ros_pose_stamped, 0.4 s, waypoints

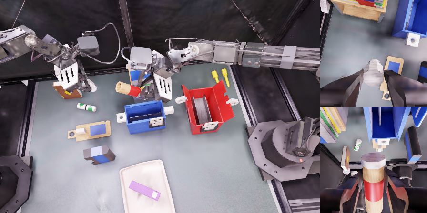R 193 -15 199, -1 72 -70, -100 0 1, 29. L 253 145 183, 1 -27 -96, -96 -26 6, 28. Camera -122 -38 732, 43 -6 -90, -14 -99 0
right_pose: {position: {x: 0.1931, y: -0.0152, z: 0.1990}, orientation: {x: -0.650, y: 0.652, z: 0.278, w: 0.273}}
right_gripper: {position: 0.0292}
left_pose: {position: {x: 0.2533, y: 0.1449, z: 0.1828}, orientation: {x: 0.788, y: -0.601, z: 0.087, w: 0.107}}
left_gripper: {position: 0.0279}

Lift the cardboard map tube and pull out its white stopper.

right_pose: {position: {x: 0.1931, y: -0.0152, z: 0.1990}, orientation: {x: -0.650, y: 0.653, z: 0.278, w: 0.273}}
right_gripper: {position: 0.0178}
left_pose: {position: {x: 0.3002, y: 0.1689, z: 0.0939}, orientation: {x: 0.841, y: -0.540, z: -0.031, w: -0.018}}
left_gripper: {position: 0.0167}
